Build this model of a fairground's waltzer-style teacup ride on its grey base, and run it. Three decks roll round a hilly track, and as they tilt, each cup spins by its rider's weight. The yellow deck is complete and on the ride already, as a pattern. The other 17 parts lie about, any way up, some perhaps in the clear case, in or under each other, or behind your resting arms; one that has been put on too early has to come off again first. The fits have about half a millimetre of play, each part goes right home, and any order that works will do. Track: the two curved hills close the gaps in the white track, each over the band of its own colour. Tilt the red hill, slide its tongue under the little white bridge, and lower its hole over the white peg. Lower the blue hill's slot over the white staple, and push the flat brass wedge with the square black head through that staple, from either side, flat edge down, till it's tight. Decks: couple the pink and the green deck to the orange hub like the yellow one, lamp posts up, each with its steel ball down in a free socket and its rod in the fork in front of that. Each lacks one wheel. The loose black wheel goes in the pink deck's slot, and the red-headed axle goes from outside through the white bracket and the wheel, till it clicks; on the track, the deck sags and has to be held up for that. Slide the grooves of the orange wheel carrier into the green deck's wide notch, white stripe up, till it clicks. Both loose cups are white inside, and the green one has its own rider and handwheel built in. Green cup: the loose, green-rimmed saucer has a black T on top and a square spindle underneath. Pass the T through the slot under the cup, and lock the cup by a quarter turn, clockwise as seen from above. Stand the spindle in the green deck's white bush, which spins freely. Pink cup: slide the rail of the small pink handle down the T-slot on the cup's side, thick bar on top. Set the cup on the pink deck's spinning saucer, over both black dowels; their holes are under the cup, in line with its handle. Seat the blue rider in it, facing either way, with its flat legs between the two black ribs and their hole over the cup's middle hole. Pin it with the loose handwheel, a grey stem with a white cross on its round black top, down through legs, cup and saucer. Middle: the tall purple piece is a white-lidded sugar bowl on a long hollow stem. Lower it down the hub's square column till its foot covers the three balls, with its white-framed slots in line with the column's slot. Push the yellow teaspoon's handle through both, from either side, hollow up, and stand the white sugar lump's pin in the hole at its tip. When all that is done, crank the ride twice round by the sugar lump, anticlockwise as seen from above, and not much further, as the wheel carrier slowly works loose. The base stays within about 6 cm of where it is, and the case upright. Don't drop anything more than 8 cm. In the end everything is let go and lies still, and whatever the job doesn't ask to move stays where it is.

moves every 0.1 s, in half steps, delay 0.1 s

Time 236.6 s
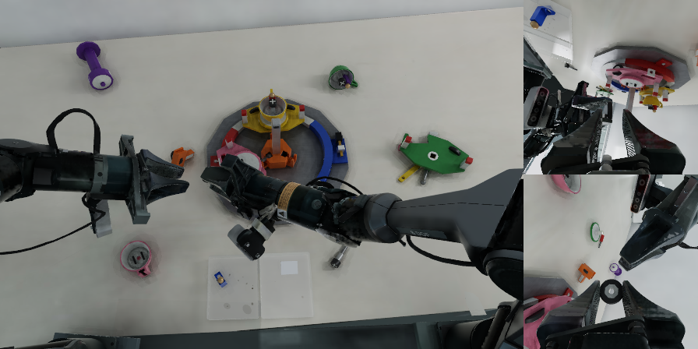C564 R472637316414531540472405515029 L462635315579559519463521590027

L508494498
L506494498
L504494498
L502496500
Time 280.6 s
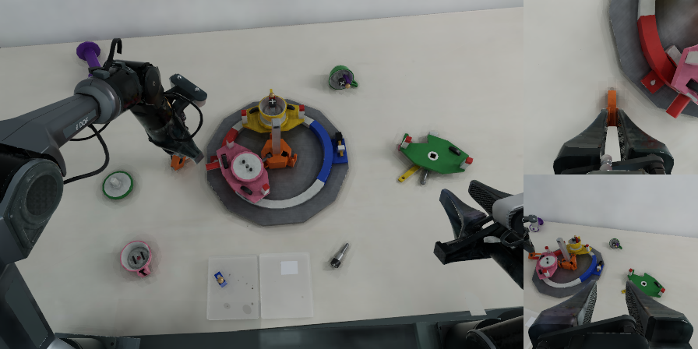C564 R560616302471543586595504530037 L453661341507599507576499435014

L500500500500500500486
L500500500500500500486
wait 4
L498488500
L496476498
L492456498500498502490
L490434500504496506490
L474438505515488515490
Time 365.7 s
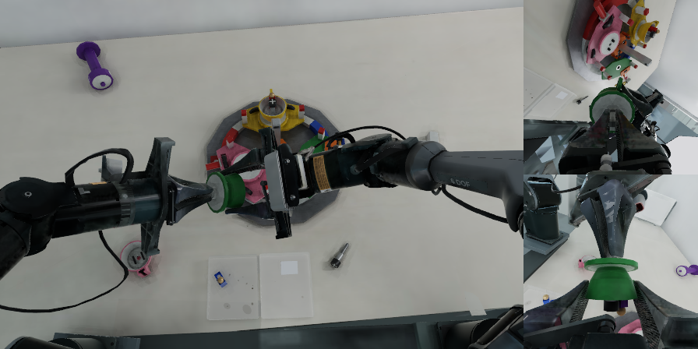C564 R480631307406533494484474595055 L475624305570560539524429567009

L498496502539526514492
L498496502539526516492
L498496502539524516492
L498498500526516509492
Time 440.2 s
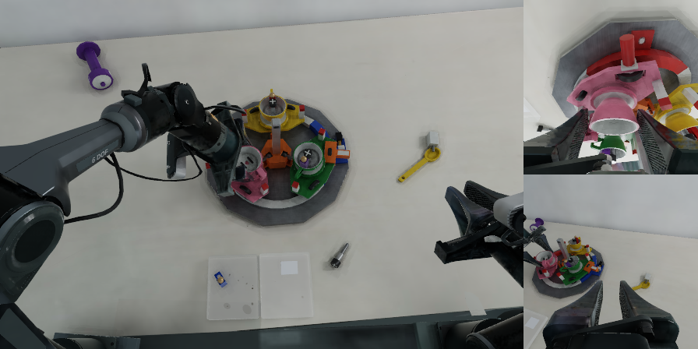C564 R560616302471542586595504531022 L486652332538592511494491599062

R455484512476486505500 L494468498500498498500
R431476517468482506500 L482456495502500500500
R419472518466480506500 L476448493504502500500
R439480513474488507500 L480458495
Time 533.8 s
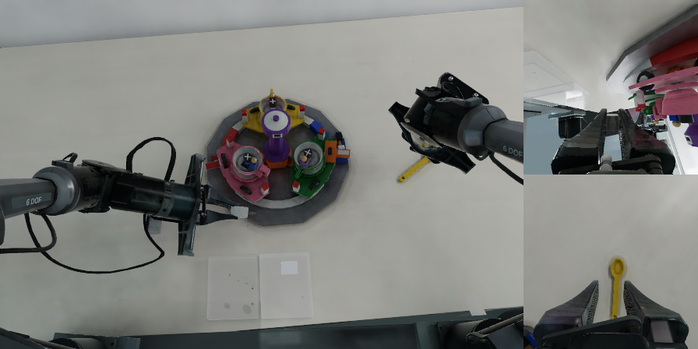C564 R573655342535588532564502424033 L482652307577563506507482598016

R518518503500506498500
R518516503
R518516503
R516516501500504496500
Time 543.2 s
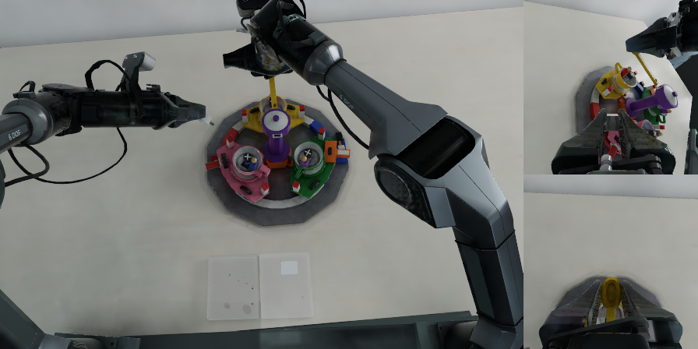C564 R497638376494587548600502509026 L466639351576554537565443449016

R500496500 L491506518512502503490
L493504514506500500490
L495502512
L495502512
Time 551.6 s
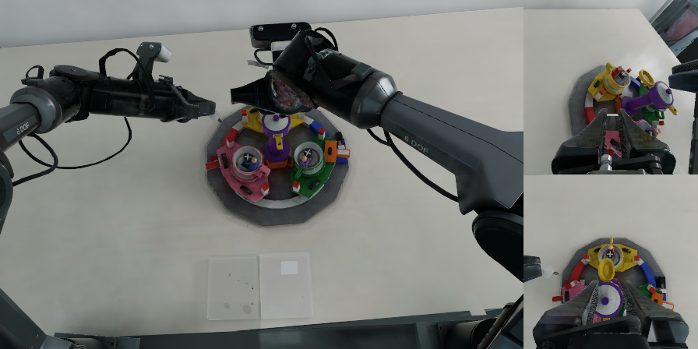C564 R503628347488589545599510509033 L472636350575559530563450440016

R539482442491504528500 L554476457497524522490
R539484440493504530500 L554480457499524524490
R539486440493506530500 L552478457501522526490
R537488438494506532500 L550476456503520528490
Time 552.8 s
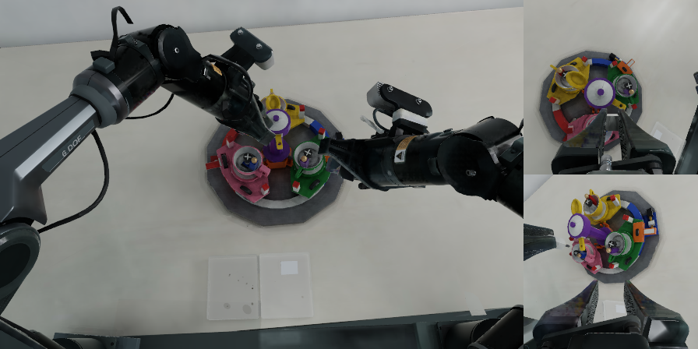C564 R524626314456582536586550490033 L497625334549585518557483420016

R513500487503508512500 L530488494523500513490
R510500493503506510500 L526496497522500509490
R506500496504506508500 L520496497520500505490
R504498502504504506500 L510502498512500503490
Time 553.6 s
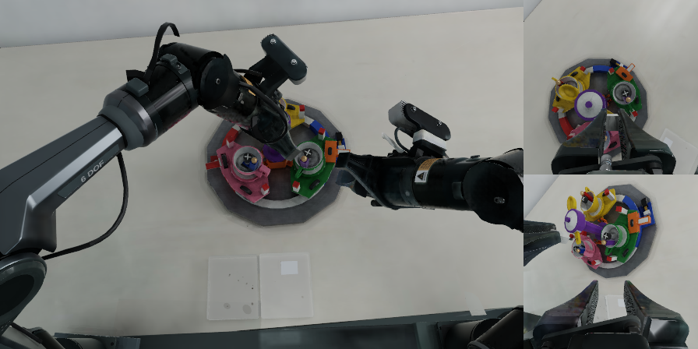C564 R527627310452579538581557486033 L503626332542586528557499418016

R500496508 L500510500
R500496506 L502506500
R500498504
hold
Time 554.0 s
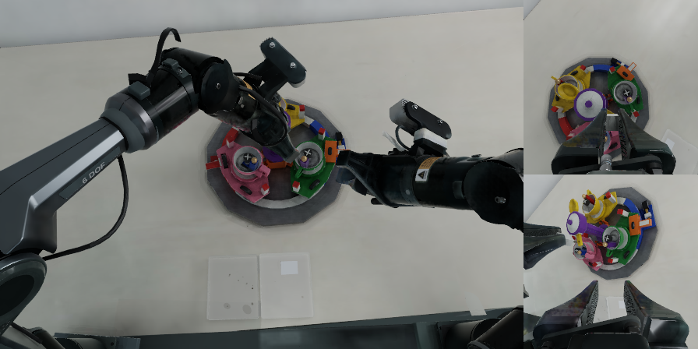C564 R527627311451578539581557487033 L502627332542586529557499418016

hold
hold
hold
hold
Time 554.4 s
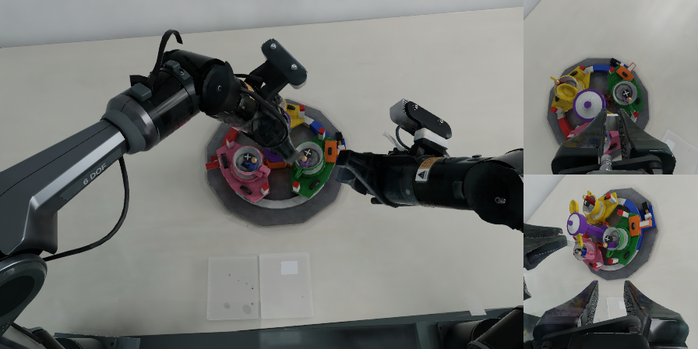C564 R527627311451578540581557487033 L503627332542586529557500418016

hold
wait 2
L500500500500500498490
L500502500
L500504500
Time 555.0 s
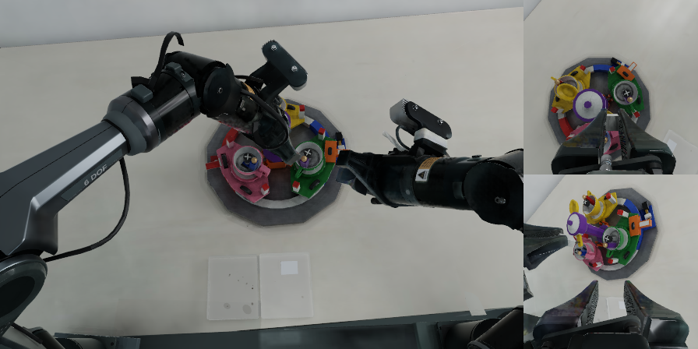C564 R527627311451578540581557487033 L503628332542586530557501418016

L500506500
L500508498
L498512498
L500516496
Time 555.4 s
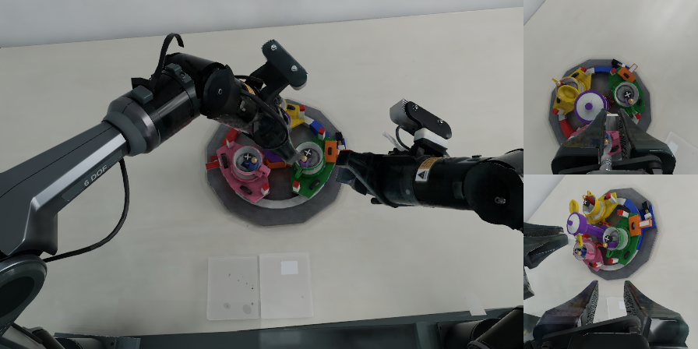C564 R527627311451578540581557487033 L503628333543585531557501418016

L500520494
L500526494
L498530492
L498530492
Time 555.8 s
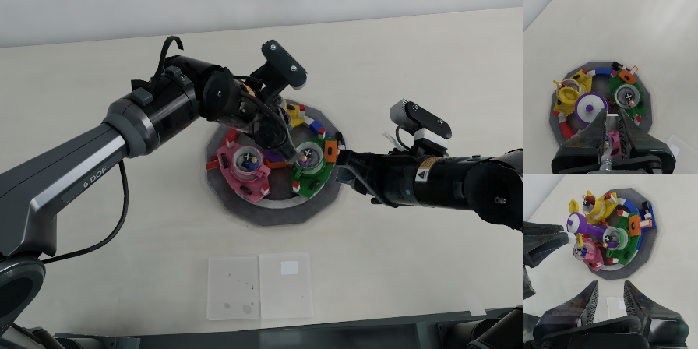C564 R527627311451578540581557487033 L503628333544584533557502418016

L497528490494502502490
L497528490492502504490
L497530488492500504490
L495530488492500504490
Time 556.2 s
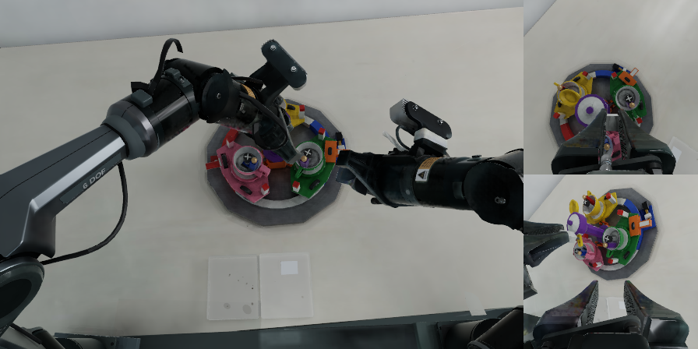C564 R527627311451578540581557487033 L504628334545583533557503418016

L495530488490500503490
L495528490492500504490
L495526490492500504490
L495526490492500504490
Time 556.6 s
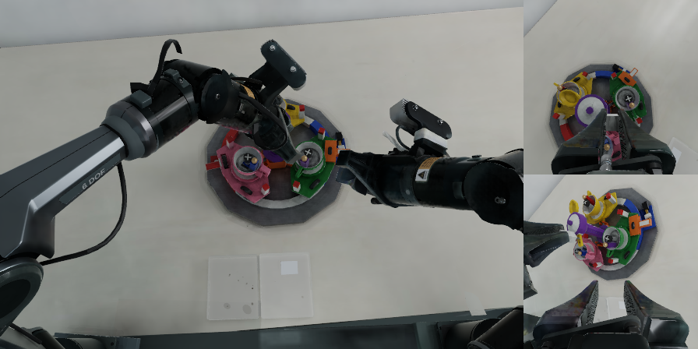C564 R527627311451578540581557487033 L504628334545583534557502418016

L495526490492500506490
L495526490492500506490
L495526490492500506490
L495526490492502506490
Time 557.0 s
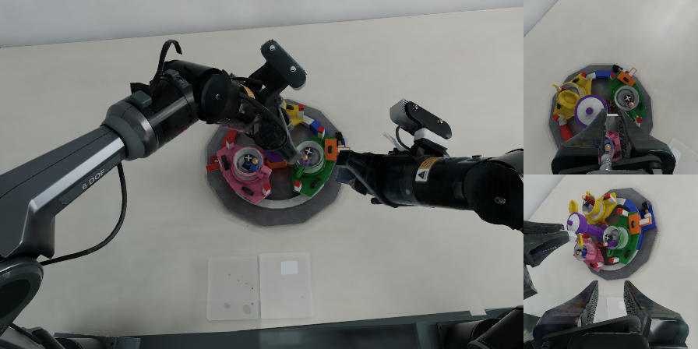C564 R527627311451578540581557487033 L504628334545582534557502418016

L495524490492502506490
L494524492494500506490
L494522492494500504490
L494522492494500504490
L494522492494502506490
L494522492494500504490
L494522492494500504490
L494522492494500506490
L494522492494500506490
L494522492494500506490
L496504494496500504490
L498488496498500502490
L498488492496500504490
L497490488492500506490
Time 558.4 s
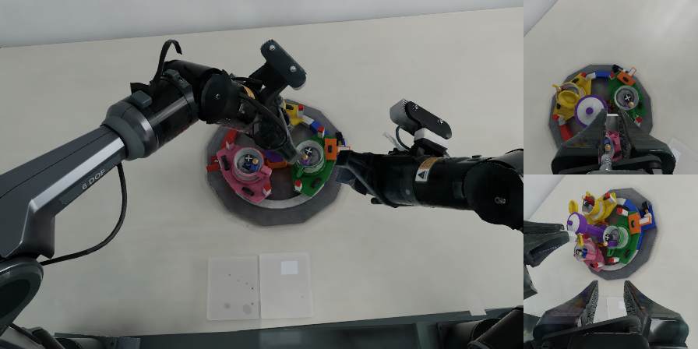C564 R527627311451578540581557487033 L504628334545583533558502418016

L498488490494500504490
L500486494
L502486500
L504476502
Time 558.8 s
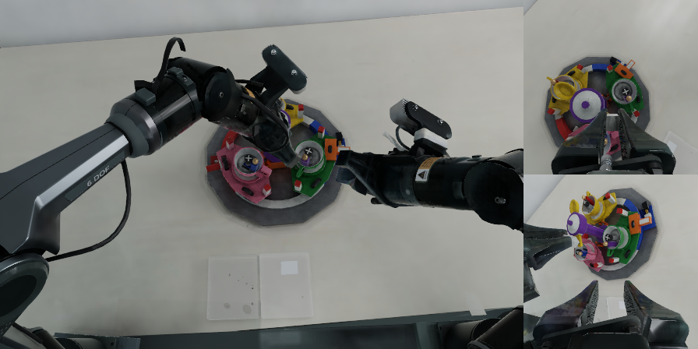C564 R527627311451578540581557487033 L503630332542586529557499418016

L504472502
L504472502504500496490
L504476502
L504478502504500496490
L504480502
L504482502506500496490
L504486502506500496490
L504488500
L504490500
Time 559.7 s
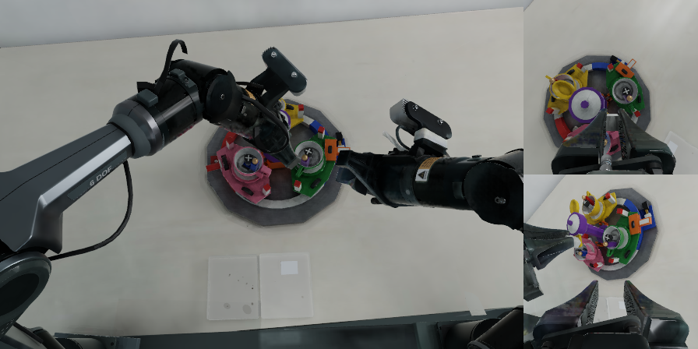C564 R527627311451578540581557487033 L503631332542586529558500418016

L506492500
L504496500
L504500500
L504500502
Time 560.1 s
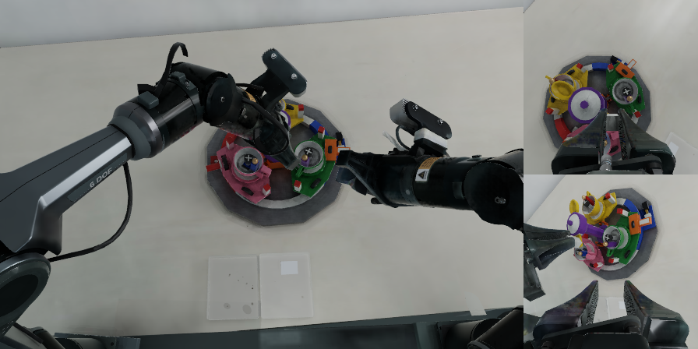C564 R527627311451578540581557487033 L503631332542586530558500418016

L502498504
L502498504
L502498504
L502498504
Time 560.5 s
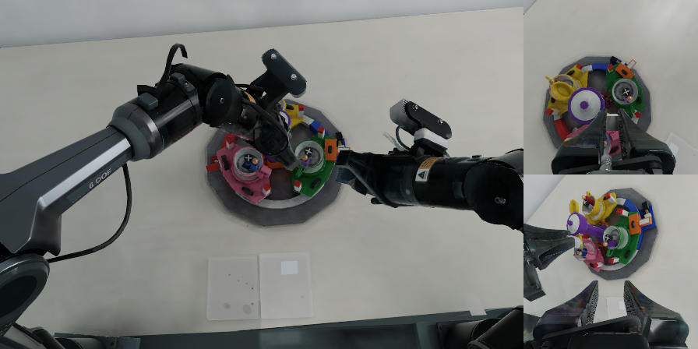C564 R527627311451578540581557487033 L503631332543585530558500418016

L502498504
L502498504
L502498504
L502498504
hold
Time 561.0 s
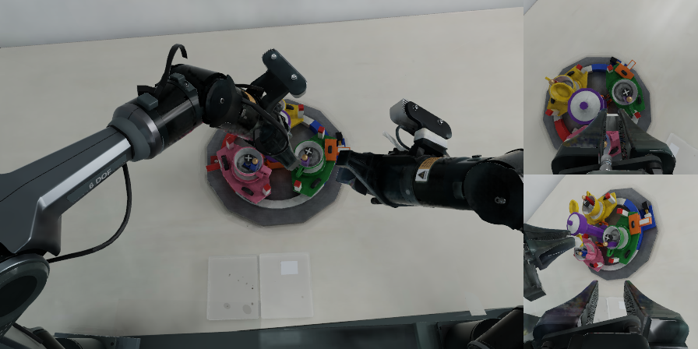C564 R527627311451578540581557487033 L503631332543585530557500418016

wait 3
L512500503
L524502501
L534500508
L539500512
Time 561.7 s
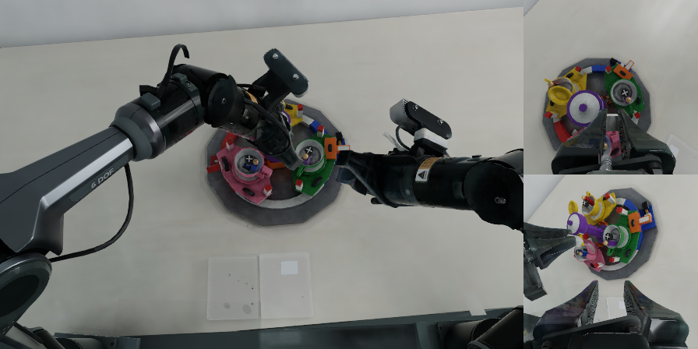C564 R527627311451578540581557487033 L505631332543585531558500418016

L537500520
L533500522
L525500525
L519500529
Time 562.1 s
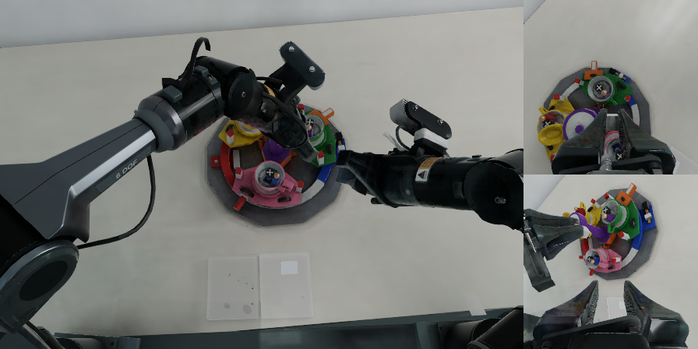C564 R527627311451578540581557487033 L510631336544584531557500418016

L514500531
L510500533
L506500534
L502500536
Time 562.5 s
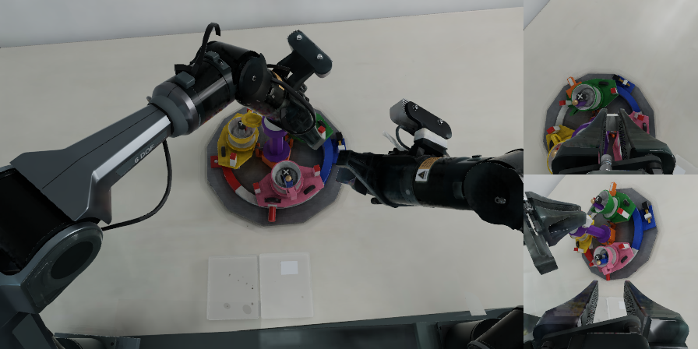C564 R527627311451578540581557487033 L512631341544585531557500418016

L501500524
L499500522
L497500524
L497500524
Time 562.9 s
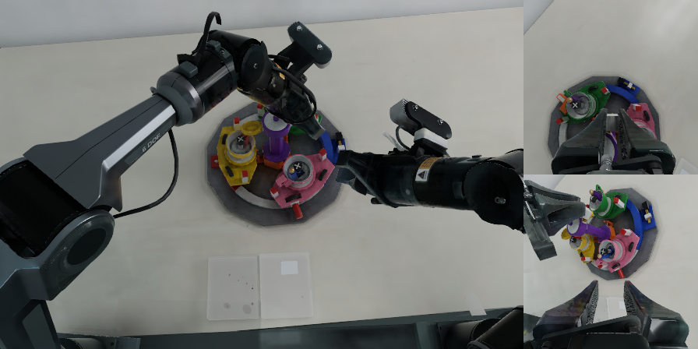C564 R527627311451578540581557487033 L512631345543585530557500418016

L499500520
L497498520
L495500522
L491500524
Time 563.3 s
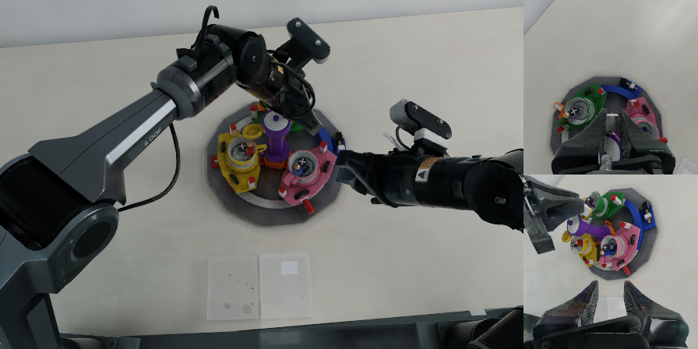C564 R527627311451578540581557487033 L512631346543585529557499418016

L489500525
L491498524
L493500520
L495500516
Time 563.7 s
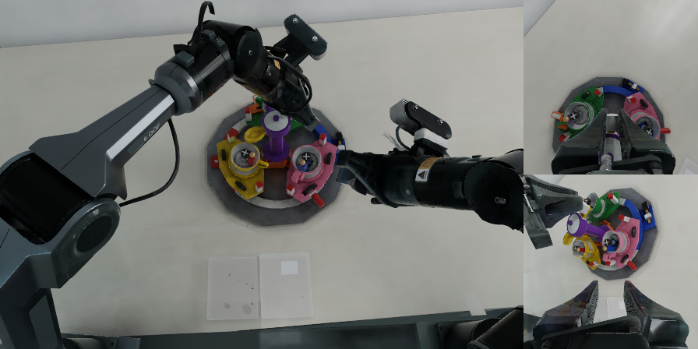C564 R527627311451578540581557487033 L511631348544585529557499418016

L495500514
L495500514
L495500512
L497500512
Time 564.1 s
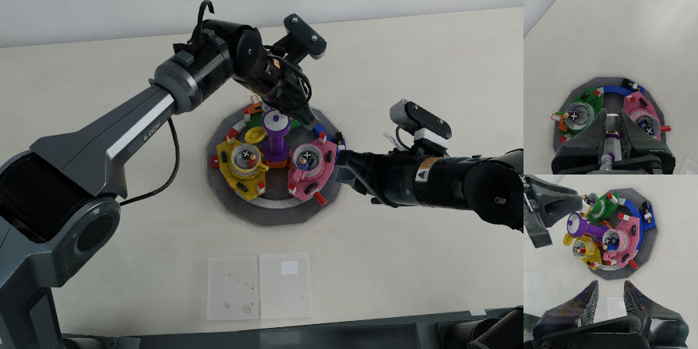C564 R527627311451578540581557487033 L511631348544585529557499418016

L498500510
L500500508
L500500506
L500500506
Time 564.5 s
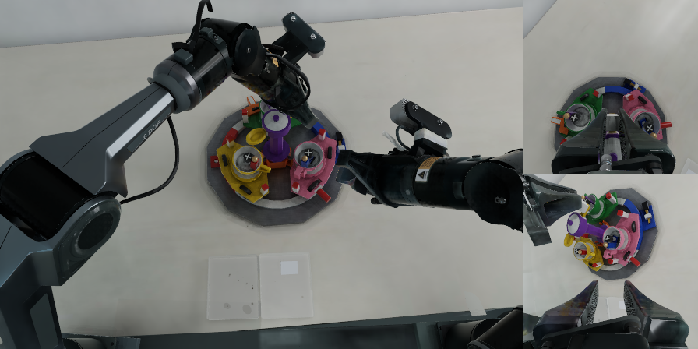C564 R527627311451578540581557487033 L510631349543585529557499418016

L500500506
L500500506
L500500506
L500498506
L500500506
L500500506
L500498506
L500500506
L500500506
L502500506
L502500506
L491498514
L481500521
L471500525
L463500526
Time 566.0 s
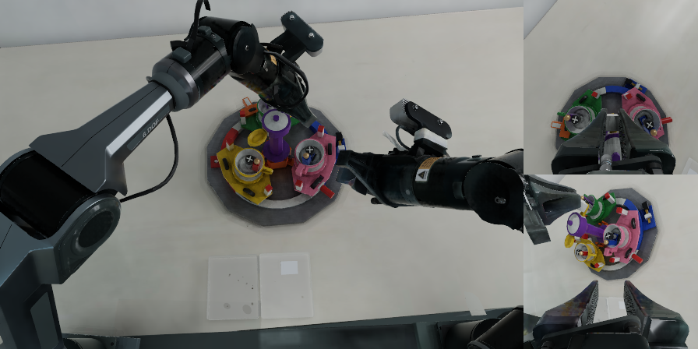C564 R527627311451578540581557487033 L509631350544585529557499418016

L459500520
L455500516
L451500510
L450502504
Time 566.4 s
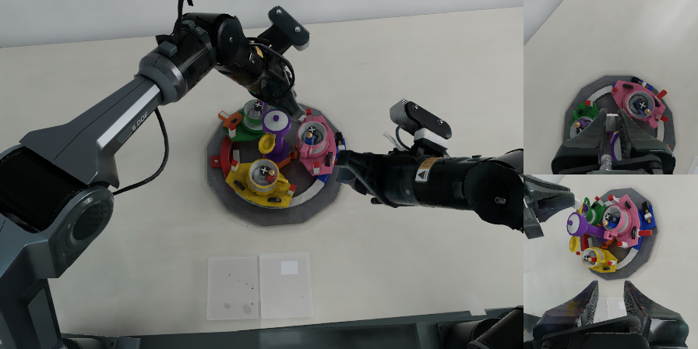C564 R527627311451578540581557487033 L505631352545584529557498418016

L448502495
L446502489
L447502481
L451502476
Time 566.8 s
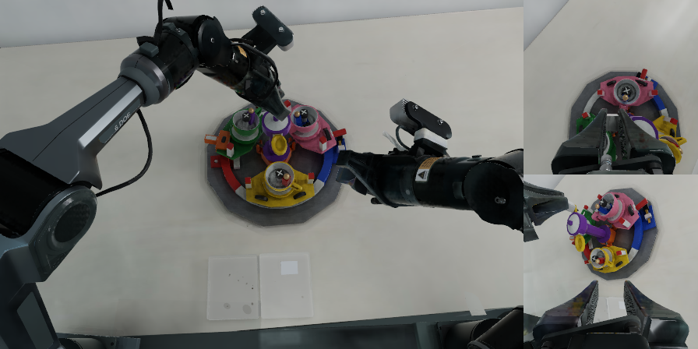C564 R527627311451578540581557487033 L500631353546584531557499418016

L457504470
L466504468498500506490
L470504468496500506490
L477504475496502504490
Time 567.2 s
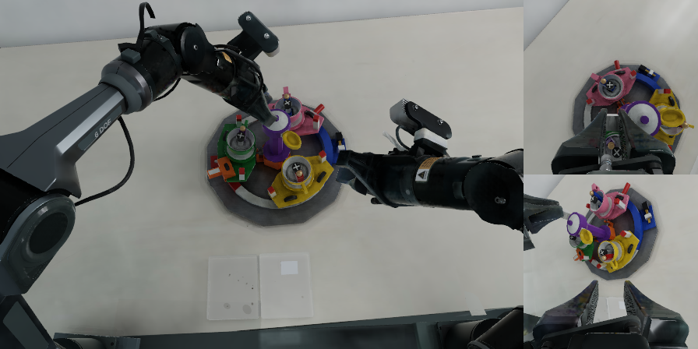C564 R527627311451578540581557487033 L495631350545583532558500418016

L481504473496502504490
L481504471496502504490
L482504467494502504490
L484504463494502504490
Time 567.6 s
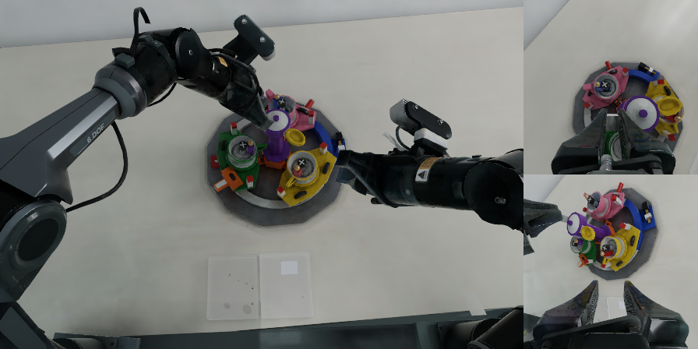C564 R527627311451578540581557487033 L494631349545583533558501418016

L486504465494502504490
L487504471494502504490
L491504476494504504490
L491504478494504504490
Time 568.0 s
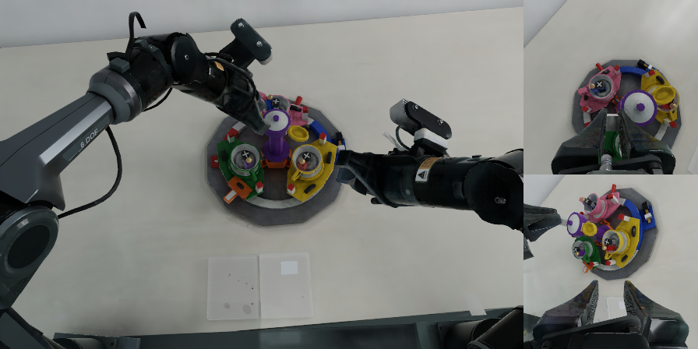C564 R527627311451578540581557487033 L493631347544583533558501419016

L491504478494504504490
L491504478494502504490
L493502480494502504490
L495502484
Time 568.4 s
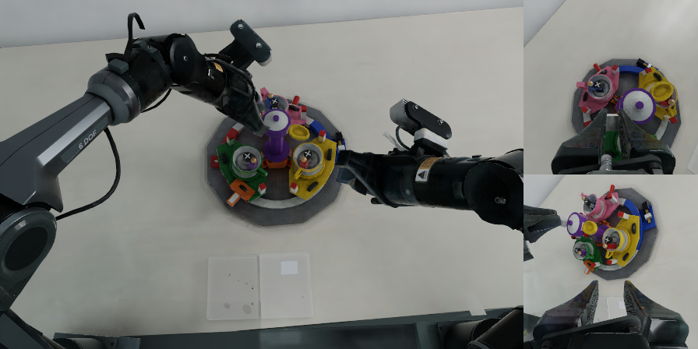C564 R527627311451578540581557487033 L492631346544584533558501418016

L497502488
L498500494
hold
hold
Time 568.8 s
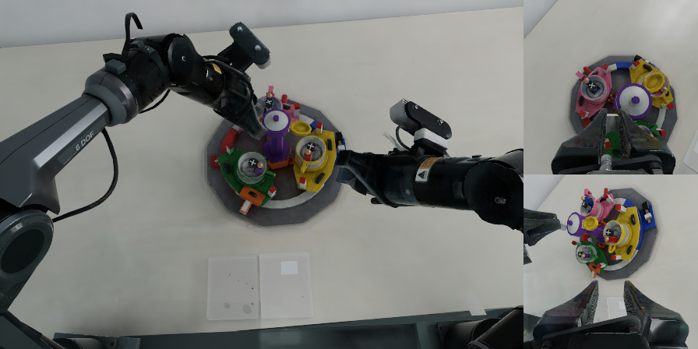C564 R527627311451578540581557487033 L492631345544585530557500418016

hold
hold
hold
hold
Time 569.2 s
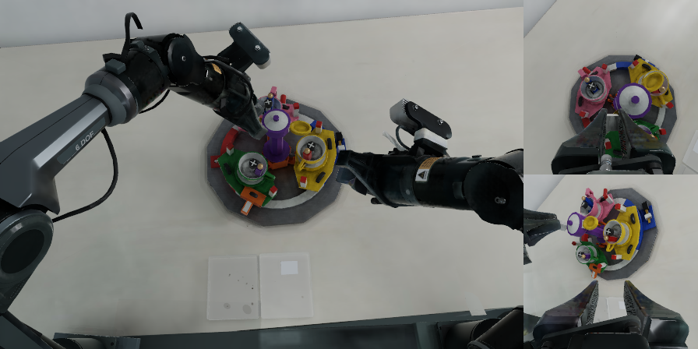C564 R527627311451578540581557487033 L492631345544585530557500418016

hold
hold
hold
hold
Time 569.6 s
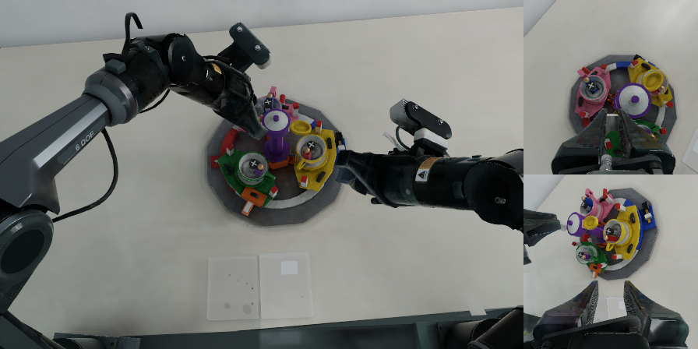C564 R527627311451578540581557487033 L492631345544585530557500418016

hold
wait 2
L501500488
L499502476
L502502466
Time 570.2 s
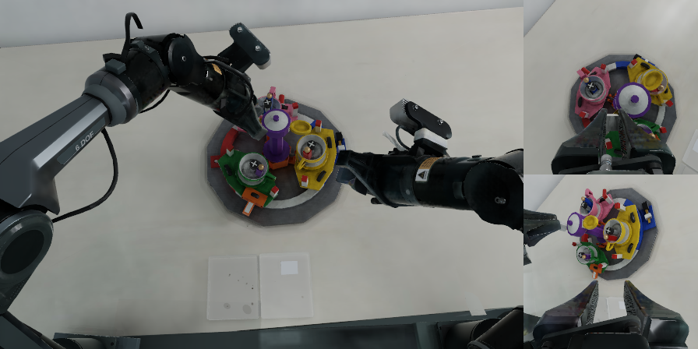C564 R527627311451578540581557487033 L492631344544585530557500418016

L502502460
L508502460
L512502463
L518502465
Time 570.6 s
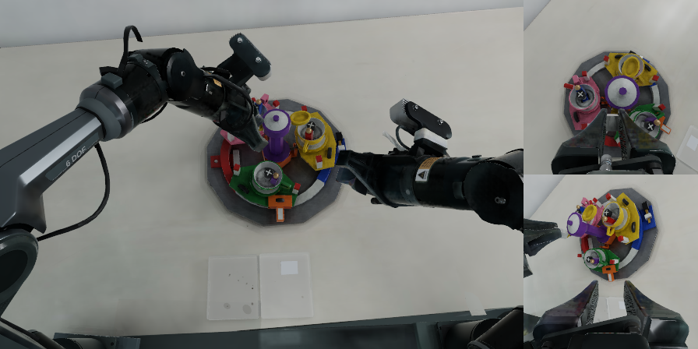C564 R527627311451578540581557487033 L492631339543585531557501418016

L524502463
L530502465
L536502466
L542502468
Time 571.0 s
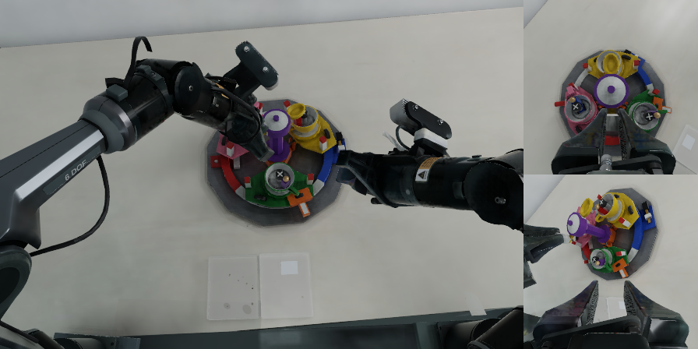C564 R527627311451578540581557487033 L494631336542585532557503418016

L547502472
L539502478498500494490
L539500486498500494490
L539500490498498494490
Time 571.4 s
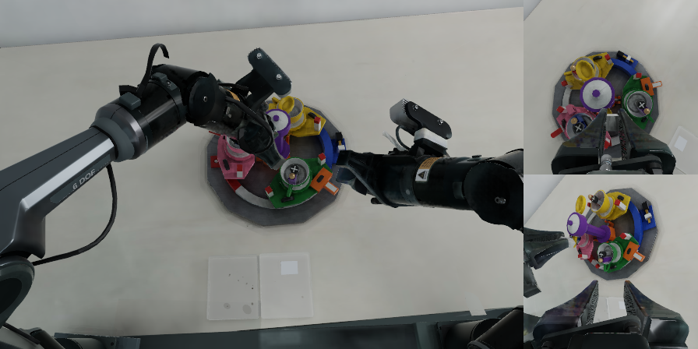C564 R527627311451578540581557487033 L498631333542585531557503418016

L538500492
L534500494
L534500496
L534500498
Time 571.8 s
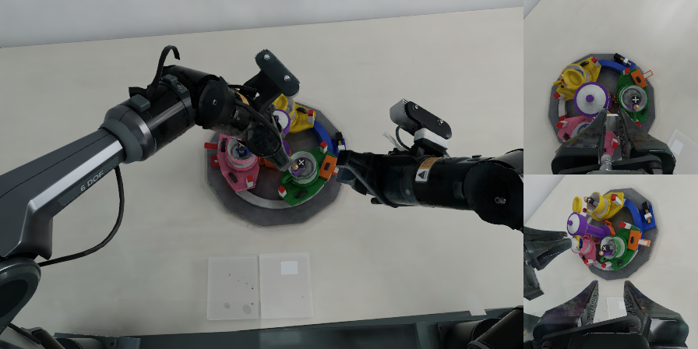C564 R527627311451578540581557487033 L501631332541585531558502418016

L536500500
L538500500
L532500502
L526500501
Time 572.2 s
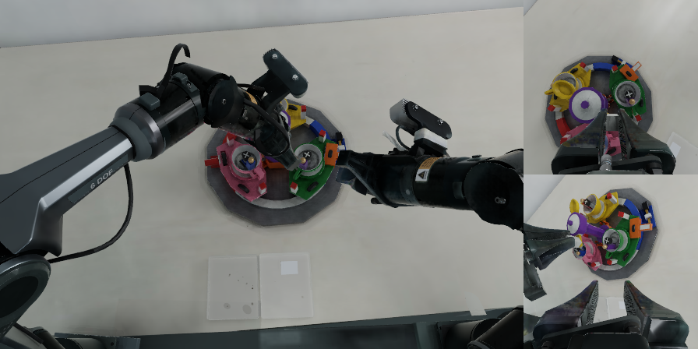C564 R527627311451578540581557487033 L503631332541586531558502418016

L520502499
L518502499
L518502499
L518500499
